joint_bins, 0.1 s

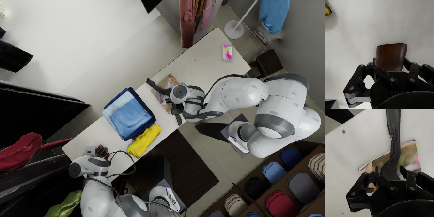R joints 2 22 20 -139 -19 158 66, 439 -143 24, 0 0 -100, 44 90 0, 68. L joints -14 26 26 -137 -30 158 33, 467 484 8, 0 0 -100, -10 100 0, 80. Camera 385 9 1129, 6 -4 -100, -63 -78 0

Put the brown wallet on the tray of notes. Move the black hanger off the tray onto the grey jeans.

128 129 128 128 128 129 128 198 128 128 128 128 128 128 128 119
